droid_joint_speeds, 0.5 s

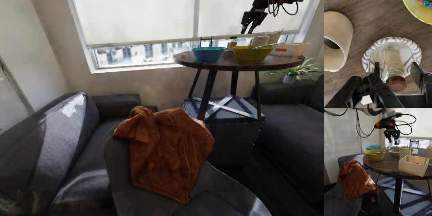R joints 1 25 -36 -80 25 119 -26, 687 -316 132, 33 -4 -94, 19 98 3, 48. Camera 191 530 144, 77 -42 -49, -50 -86 -5

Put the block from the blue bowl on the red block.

[0.05, -0.14, 0.18, -0.21, 0.06, 0.12, -0.39, 0.44]
